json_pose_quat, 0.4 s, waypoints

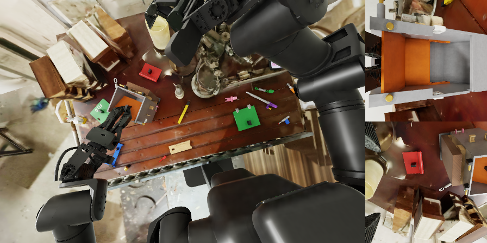R 560 142 308, 31 53 -79, 57 57 60, 95. L 397 343 227, 70 -51 -50, 59 81 0, 9. Camera 288 136 700, 1 1 -100, -25 -97 -1
{"right": {"position": [0.560, 0.142, 0.308], "rotation": [0.052, 0.341, 0.883, 0.318], "gripper": 0.095}, "left": {"position": [0.397, 0.343, 0.227], "rotation": [0.475, 0.268, 0.824, -0.154], "gripper": 0.009}}

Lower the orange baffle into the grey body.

{"right": {"rotation": [0.052, 0.341, 0.884, 0.317]}, "left": {"position": [0.396, 0.343, 0.198], "rotation": [0.474, 0.268, 0.824, -0.155], "gripper": 0.000}}
